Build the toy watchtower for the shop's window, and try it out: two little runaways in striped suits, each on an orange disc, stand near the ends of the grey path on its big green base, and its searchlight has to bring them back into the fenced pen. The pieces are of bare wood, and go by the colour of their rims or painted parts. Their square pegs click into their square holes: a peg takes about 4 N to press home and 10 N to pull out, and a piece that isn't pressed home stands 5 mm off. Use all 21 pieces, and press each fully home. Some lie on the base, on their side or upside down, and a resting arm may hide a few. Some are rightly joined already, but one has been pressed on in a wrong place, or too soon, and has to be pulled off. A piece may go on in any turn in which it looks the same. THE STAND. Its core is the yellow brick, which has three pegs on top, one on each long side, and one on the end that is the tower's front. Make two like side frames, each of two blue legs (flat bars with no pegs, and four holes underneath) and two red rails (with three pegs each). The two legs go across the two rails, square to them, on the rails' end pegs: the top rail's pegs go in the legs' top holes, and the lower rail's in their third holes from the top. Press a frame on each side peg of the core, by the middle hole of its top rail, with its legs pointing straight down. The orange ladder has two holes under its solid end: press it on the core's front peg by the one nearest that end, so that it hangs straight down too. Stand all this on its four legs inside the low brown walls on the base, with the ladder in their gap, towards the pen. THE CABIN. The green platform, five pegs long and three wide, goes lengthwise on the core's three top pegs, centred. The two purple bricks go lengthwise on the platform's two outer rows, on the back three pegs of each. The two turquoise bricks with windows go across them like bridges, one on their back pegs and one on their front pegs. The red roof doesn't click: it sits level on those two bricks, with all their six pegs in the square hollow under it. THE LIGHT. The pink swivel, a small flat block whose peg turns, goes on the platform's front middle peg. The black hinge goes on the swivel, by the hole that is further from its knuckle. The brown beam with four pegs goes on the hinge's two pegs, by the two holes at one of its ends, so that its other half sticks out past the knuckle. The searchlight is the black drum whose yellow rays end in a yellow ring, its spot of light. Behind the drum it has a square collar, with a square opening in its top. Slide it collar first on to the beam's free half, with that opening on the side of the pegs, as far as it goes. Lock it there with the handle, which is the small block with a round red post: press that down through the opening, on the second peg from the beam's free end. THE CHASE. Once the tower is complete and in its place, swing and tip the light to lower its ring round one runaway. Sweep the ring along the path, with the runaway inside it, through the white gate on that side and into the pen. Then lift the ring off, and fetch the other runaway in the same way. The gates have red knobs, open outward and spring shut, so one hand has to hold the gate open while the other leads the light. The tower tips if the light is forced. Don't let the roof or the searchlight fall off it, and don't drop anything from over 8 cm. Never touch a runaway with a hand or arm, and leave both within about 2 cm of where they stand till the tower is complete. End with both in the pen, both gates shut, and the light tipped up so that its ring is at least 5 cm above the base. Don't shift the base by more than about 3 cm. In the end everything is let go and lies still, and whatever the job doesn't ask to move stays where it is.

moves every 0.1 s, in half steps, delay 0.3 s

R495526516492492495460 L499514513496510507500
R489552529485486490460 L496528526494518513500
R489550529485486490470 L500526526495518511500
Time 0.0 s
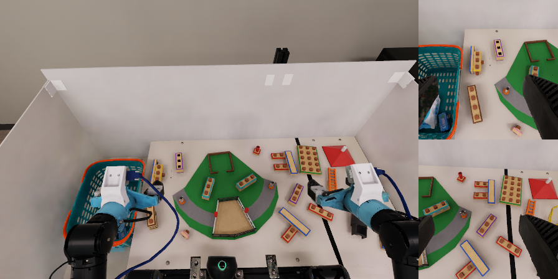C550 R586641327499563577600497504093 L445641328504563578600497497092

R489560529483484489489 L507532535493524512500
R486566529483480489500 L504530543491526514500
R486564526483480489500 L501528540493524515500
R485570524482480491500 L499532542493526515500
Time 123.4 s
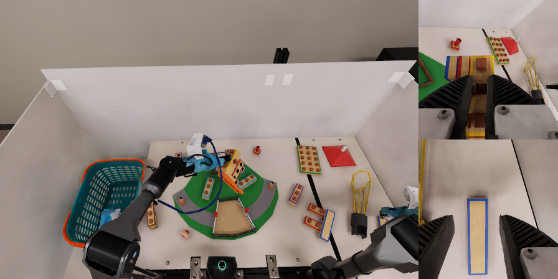C550 R670707319513596525594496467049 L515663366578542546562437453012

R488522485498506511500
R488522485498508511500
R489520488498506511500
R490512494500504507500
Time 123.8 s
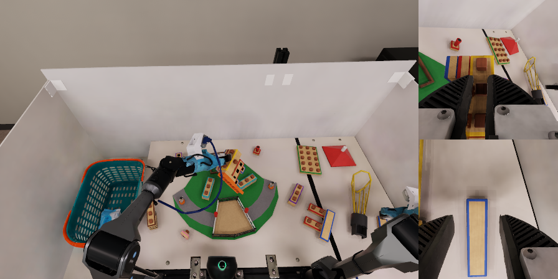C550 R670708319512596525595496468049 L515663366578542546562437453012

R493506496
R494502499
hold
hold
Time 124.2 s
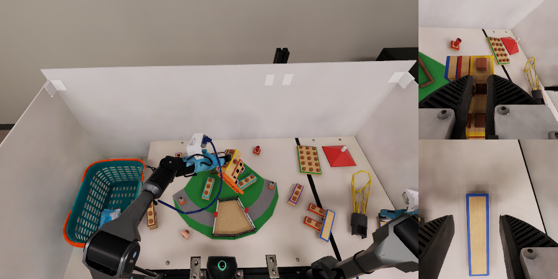C550 R669710318510596524594499466049 L515663366578542546562437453012

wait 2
R501516498
R500530496
R504528498
R508528498
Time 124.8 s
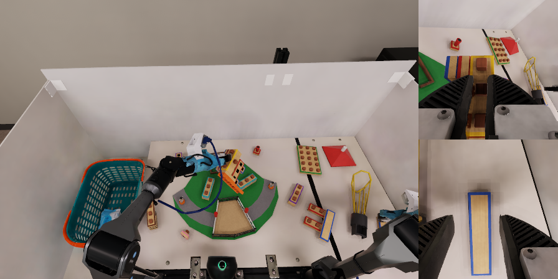C550 R668711318509597525594500465049 L515663366578542546562437453012

R510524499
R509524501
R507524500
R507522500
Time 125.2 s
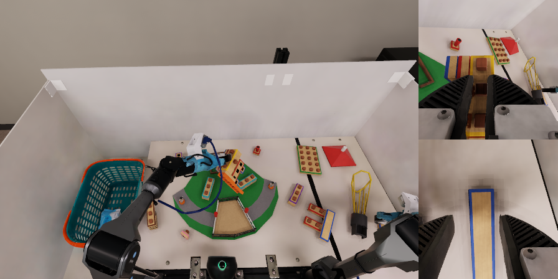C550 R667715317507597524593502465049 L515663366578542546562437453012

R507520500
R509516501
R509512501
R509510501
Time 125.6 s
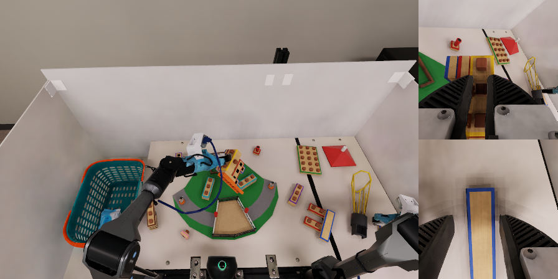C550 R667719317508597524593502465049 L515663366578542546562437453012

R507508500
R507504500
R507502500
R507502500
